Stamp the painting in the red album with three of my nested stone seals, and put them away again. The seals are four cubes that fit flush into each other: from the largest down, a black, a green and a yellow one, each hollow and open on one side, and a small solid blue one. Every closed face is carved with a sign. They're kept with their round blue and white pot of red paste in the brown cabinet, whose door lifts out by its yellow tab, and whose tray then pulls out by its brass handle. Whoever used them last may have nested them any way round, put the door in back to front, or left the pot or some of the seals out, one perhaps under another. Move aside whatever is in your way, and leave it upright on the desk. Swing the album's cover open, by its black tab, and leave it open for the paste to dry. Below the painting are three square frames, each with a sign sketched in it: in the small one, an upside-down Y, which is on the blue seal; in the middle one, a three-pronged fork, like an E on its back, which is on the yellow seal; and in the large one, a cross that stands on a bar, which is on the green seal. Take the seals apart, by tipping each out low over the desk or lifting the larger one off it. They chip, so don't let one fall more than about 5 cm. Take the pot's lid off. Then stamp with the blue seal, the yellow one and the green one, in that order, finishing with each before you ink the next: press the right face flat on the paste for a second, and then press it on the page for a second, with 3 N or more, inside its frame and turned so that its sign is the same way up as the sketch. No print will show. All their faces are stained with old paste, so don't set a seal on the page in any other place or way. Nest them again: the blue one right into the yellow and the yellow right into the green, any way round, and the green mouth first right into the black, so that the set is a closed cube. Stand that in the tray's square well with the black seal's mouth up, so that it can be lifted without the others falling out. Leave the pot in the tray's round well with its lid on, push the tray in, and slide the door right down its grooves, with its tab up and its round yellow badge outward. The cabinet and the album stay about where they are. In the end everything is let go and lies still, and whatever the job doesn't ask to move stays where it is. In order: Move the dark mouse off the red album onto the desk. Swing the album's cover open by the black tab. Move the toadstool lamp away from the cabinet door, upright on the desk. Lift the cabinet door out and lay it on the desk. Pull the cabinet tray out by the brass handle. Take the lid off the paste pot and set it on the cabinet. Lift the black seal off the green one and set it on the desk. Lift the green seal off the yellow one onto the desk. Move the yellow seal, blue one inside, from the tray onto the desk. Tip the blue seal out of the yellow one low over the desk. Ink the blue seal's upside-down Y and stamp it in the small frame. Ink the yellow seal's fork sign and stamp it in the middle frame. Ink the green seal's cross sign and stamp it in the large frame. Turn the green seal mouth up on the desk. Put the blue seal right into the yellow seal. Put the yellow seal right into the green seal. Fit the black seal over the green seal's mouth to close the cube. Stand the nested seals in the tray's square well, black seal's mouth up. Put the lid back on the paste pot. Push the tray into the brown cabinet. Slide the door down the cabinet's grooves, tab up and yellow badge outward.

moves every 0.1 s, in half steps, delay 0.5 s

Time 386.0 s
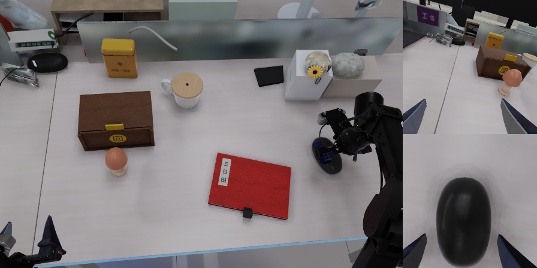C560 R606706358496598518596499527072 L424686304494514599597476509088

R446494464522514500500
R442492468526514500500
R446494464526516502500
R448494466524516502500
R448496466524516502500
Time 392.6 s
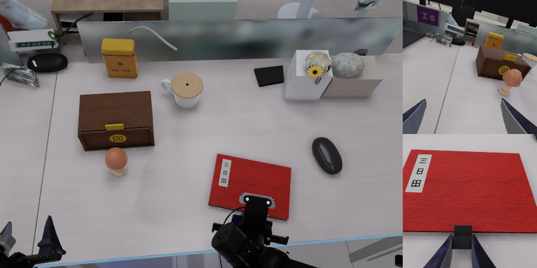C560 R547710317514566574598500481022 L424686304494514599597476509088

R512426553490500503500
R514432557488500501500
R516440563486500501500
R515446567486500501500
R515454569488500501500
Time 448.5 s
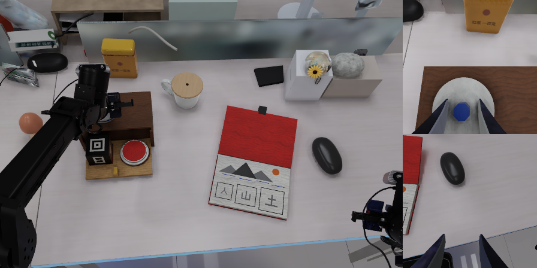C560 R610677312510576564599499485039 L450691382492577564599500512036

L494462449486498495500
L496466474494498498500
L495474484498496498500
L495480490500496498500
L495484490500496496500
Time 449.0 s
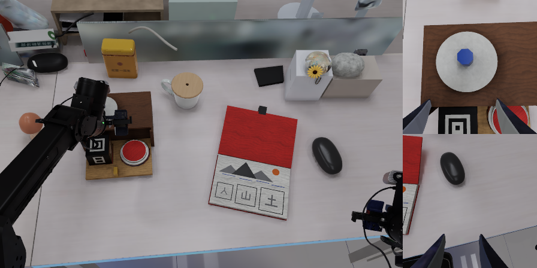C560 R610677312510576564599499485039 L450693366493586551599502510078

L494484496502496496500
L496480504504496498500
L497480508508496499500
L497482510508496499500
L497486510508496499500
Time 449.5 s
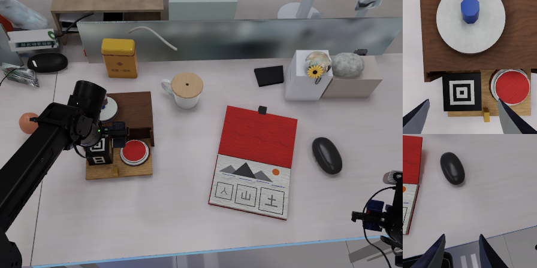C560 R610677312510576564599499485039 L450694356495593536600502509080

L497486510510498499500
L495488510508498501500
L497482516512498501500
L497474520514498499500
L496474522514496499500
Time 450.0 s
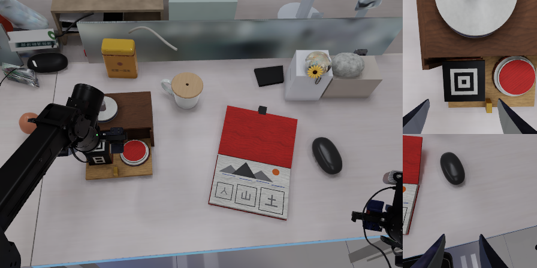C560 R610677312510576564599499485039 L449696352496595530599501510080

L498472524514498499500
L498472524514498501500
L498472522516498501500
L499476518512498501500
L497484512508498501500
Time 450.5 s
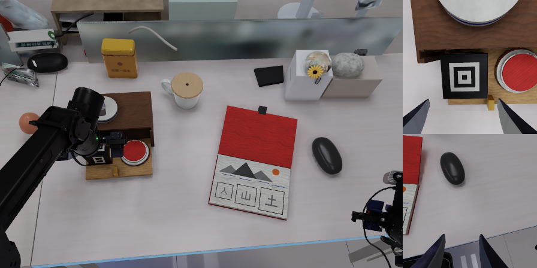C560 R610677312510576564599499485039 L449698350496596527599501510080

L500494506
hold
hold
L501510508
L503520516
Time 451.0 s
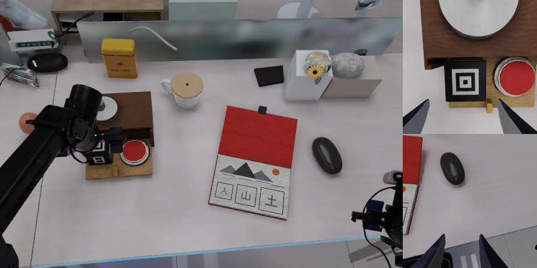C560 R610677312510576564599499485039 L449695353496595532599500511080

L503546520
L500566522
L499566516
L497558510
L498536506
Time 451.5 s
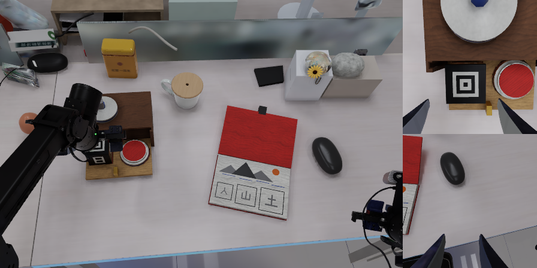C560 R610677312510576564599499485039 L449695354496594534599500511080

L500524502
L500514498
L500512496
L500508498
L500508498
